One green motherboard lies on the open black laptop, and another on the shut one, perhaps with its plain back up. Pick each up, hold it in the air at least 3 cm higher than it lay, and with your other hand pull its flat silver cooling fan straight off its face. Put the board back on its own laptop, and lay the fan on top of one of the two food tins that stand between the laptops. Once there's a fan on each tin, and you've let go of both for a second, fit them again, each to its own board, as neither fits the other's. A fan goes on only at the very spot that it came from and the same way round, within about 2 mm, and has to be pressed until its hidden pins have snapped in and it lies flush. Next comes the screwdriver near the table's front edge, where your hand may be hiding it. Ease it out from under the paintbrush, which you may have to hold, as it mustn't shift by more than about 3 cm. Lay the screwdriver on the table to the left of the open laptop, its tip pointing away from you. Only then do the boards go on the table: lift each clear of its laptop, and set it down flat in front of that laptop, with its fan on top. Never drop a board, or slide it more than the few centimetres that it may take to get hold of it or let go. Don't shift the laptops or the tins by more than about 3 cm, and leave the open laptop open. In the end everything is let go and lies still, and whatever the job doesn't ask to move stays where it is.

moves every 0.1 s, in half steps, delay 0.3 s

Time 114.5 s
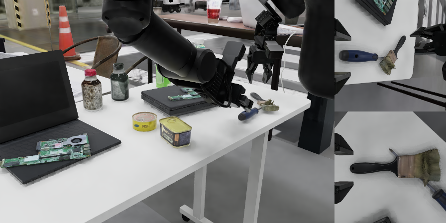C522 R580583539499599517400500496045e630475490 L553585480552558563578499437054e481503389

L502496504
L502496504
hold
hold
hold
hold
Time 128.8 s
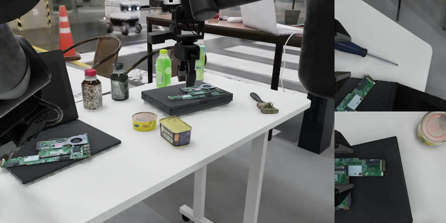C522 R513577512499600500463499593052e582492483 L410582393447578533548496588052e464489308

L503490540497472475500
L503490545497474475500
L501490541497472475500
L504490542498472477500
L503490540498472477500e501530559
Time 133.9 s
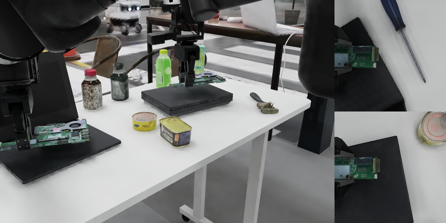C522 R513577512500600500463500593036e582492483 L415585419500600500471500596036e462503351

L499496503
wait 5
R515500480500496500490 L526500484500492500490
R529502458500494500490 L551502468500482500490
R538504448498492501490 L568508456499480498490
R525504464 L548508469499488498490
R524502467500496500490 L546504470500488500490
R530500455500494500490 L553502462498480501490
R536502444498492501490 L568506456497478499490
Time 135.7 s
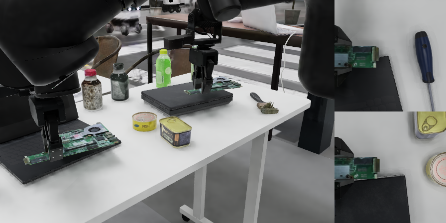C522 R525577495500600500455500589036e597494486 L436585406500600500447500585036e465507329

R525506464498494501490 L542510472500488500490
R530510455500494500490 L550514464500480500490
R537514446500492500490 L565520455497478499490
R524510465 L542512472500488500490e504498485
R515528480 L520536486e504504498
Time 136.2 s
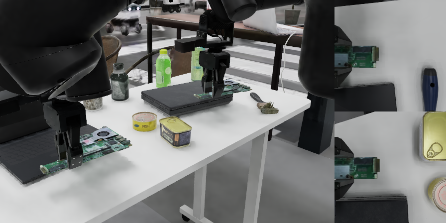C522 R532578486499600499450500587036e604496486 L448586398500600500434500575036e467507322

R511546486 L505558491498498501490
R512554479497498499490 L511568491
R508540483 L512550492
R503536492 L506524493
R501536497 L502508495
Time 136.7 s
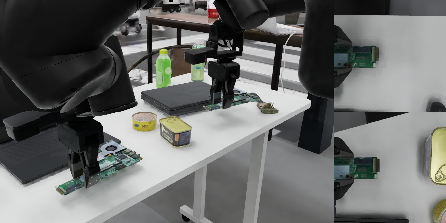C522 R537585478499600499448500585036e608500484 L455595394500600500428500570036e470509320

R501534497
R501528497
R498522496
R499520498
R499518498
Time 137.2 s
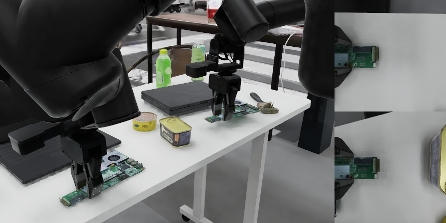C522 R538593477499600498448501585036e608504482 L456599393501600499428501569036e471511321

R501518497e494500501
R498518496e494498501
R498512501
R497504499
hold
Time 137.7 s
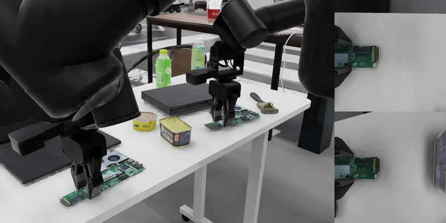C522 R538598477500600498448501585036e607505481 L456599393500600499428501569036e471511321

hold
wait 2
R499502498500498500518 L500500500500498500519
R499502498500498500518 L500500500500498500519
R498500501501500502515 L501500502500500500516
R498500501501500502505 L502498504500500500505
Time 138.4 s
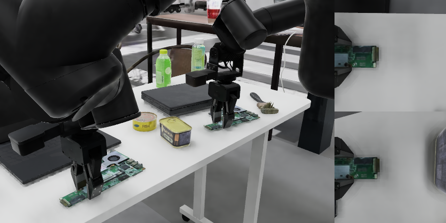C522 R538598477499600498447501585037e607505481 L456600393500600499428501569037e471511321

hold
hold
hold
hold
hold
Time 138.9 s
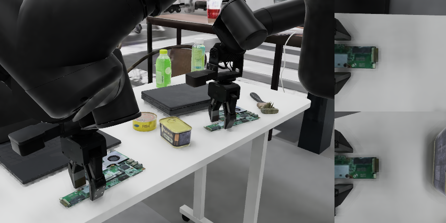C522 R538598477499600499447500585053e607504482 L456600393500600499428501569054e470510320

R500456500 L500454500
R500410500 L500410500
R494384505 L493386503
R494382505 L494386505
R494428505 L495432504
R494472505 L495476502
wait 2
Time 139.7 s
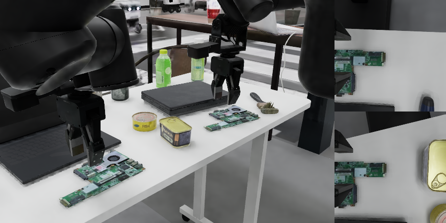C522 R538578477499600498447501585053e609497486 L456579393501600498428502569054e467504318

hold
hold
hold
hold
hold
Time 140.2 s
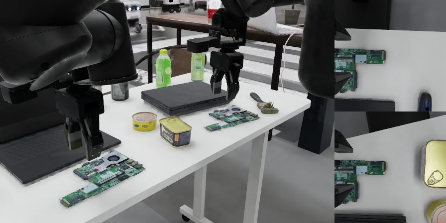C522 R538576477499600499447500585053e609496487 L456577393500600499428501569054e466503317

hold
hold
hold
hold
hold
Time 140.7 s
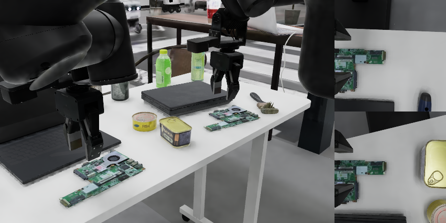C522 R538576477499600499447500585053e609496487 L456577393500600499428501569054e466503317

hold
hold
hold
hold
hold
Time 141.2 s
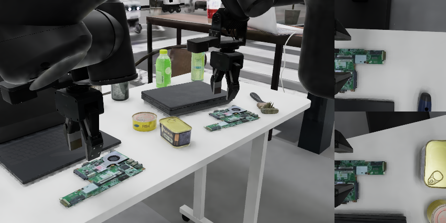C522 R538576477499600499447500585053e609496487 L456577393500600499428501569054e466503317

done
